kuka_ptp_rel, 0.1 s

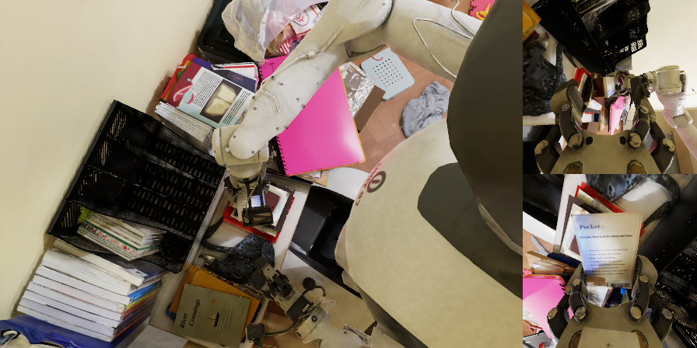R joints -10 -79 -13 -84 -35 -48 51, 306 68 108, -18 23 -96, 78 63 0, 80. L joints 153 -95 -94 -122 19 -33 -9, 194 212 178, 96 -20 -20, 13 -32 94, 88. Camera 229 135 987, 8 -14 -99, -85 -52 0

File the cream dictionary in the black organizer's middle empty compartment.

R: PTP_REL {A1 0.86, A2 0.13, A3 1.05, A4 -0.91, A5 3.14, A6 1.28, A7 0.88}
R: GRIP(49.5)
L: GRIP(87.7)
